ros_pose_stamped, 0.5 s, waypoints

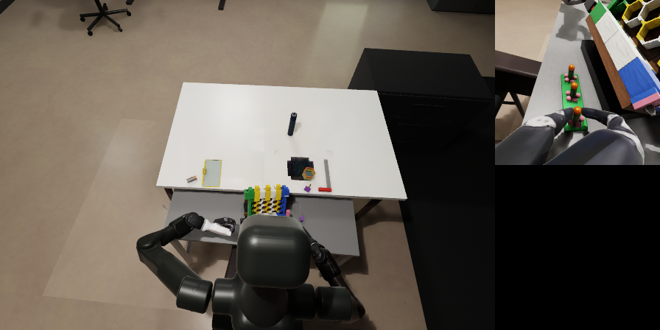R 345 -115 -45, 8 86 -50, 99 -2 13, 8, tips -10 92 170, -10 124 184, -17 88 124, -37 96 123, -56 103 119. L 370 131 11, 70 -69 -19, -69 -58 -42, 0, tips -10 107 162, -12 139 166, 6 108 114, 22 106 114, 43 109 112. Camera -90 49 1281, 53 3 -85, 6 -100 1
right_pose: {position: {x: 0.3453, y: -0.1146, z: -0.0455}, orientation: {x: -0.596, y: -0.628, z: -0.394, w: 0.308}}
right_gripper: {position: 0.0084}
right_thumb: {thumb_x: -0.0101, thumb_y: 0.0920, thumb_z: 0.1703}
right_index: {index_x: -0.0104, index_y: 0.1239, index_z: 0.1837}
right_middle: {middle_x: -0.0168, middle_y: 0.0884, middle_z: 0.1243}
right_ring: {ring_x: -0.0367, ring_y: 0.0964, ring_z: 0.1233}
right_little: {little_x: -0.0561, little_y: 0.1029, little_z: 0.1194}
left_pose: {position: {x: 0.3704, y: 0.1306, z: 0.0108}, orientation: {x: 0.631, y: -0.444, z: 0.627, w: 0.107}}
left_gripper: {position: 0.0000}
left_thumb: {thumb_x: -0.0102, thumb_y: 0.1066, thumb_z: 0.1616}
left_index: {index_x: -0.0115, index_y: 0.1386, index_z: 0.1657}
left_middle: {middle_x: 0.0061, middle_y: 0.1085, middle_z: 0.1138}
left_ring: {ring_x: 0.0224, ring_y: 0.1063, ring_z: 0.1137}
left_little: {little_x: 0.0428, little_y: 0.1087, little_z: 0.1125}

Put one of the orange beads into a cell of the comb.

right_pose: {position: {x: 0.3429, y: -0.1162, z: -0.0353}, orientation: {x: -0.601, y: -0.624, z: -0.392, w: 0.309}}
right_gripper: {position: 0.0000}
left_pose: {position: {x: 0.3703, y: 0.1303, z: 0.0107}, orientation: {x: 0.631, y: -0.444, z: 0.627, w: 0.107}}
left_thumb: {thumb_x: -0.0102, thumb_y: 0.1060, thumb_z: 0.1618}
left_index: {index_x: -0.0115, index_y: 0.1381, index_z: 0.1654}
